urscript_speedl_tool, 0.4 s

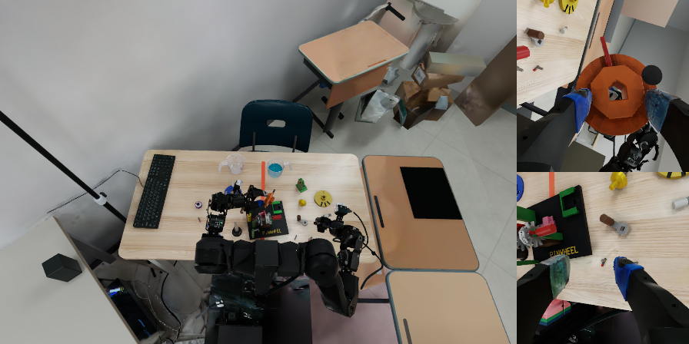R 279 1060 380, -31 76 57, 91 41 -4, 36. L 46 1015 461, 91 33 26, 26 -92 29, 45. Camera 1268, 2 87 50, 100 -2 0

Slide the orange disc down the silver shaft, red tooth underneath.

speedl(in_tool([0.000, 0.000, 0.000, 0.00, 0.00, 0.00]), a=5) # right
rq_move(152) # right
speedl(in_tool([-0.037, 0.026, 0.025, -0.14, -0.11, -0.06]), a=5) # left
rq_move(255) # left
